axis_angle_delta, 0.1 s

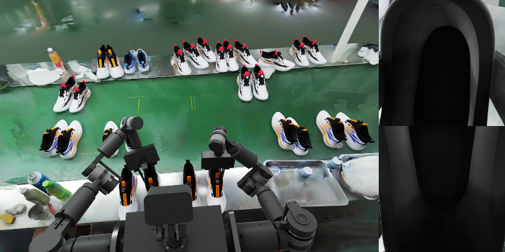R 341 -198 110, -23 1 -97, -5 -100 0, 59. L 349 138 114, -62 -24 -74, -27 96 -9, 59. Camera -94 -44 1199, 56 -3 -83, -7 -100 -1

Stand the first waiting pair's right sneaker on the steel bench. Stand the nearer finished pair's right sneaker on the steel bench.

right position: 0.0 0.1 -0.6; rotation: -0.02 -0.03 1.00 1.5; gripper: 8.6
left position: -0.9 -0.9 -0.7; rotation: 0.02 -0.01 -1.00 4.3; gripper: 3.0
